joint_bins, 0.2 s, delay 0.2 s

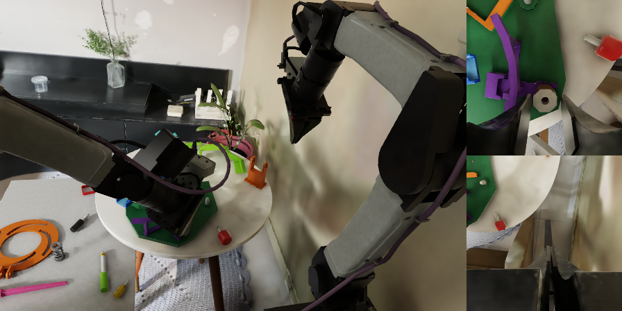R joints 2 78 85 -72 1 1, 270 -302 238, 42 0 -91, 1 -100 0, 1. L joints -61 106 62 -5 -8 -7, 234 -70 45, 44 -50 -75, -76 -64 -2, 35. Camera -269 -20 560, 80 -24 -55, -21 -97 11

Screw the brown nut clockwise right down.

132 127 122 132 123 120 129 129 118 133 116 128 127 100
